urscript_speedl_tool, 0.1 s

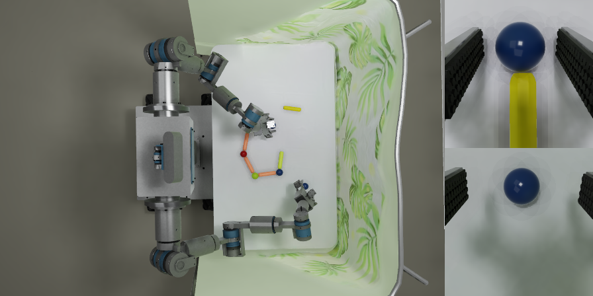R 442 1922 -189, 27 94 21, 61 0 -80, 74. L 288 1969 110, 44 90 7, 16 0 -99, 51. Camera 1991, 2 100 0, 100 -2 0

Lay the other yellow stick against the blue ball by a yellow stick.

speedl(in_tool([0.000, 0.000, 0.000, 0.00, 0.00, 0.00]), a=5) # right
rq_move(51) # right
speedl(in_tool([0.033, -0.006, -0.086, 0.00, 0.00, 0.00]), a=5) # left
rq_move(111) # left
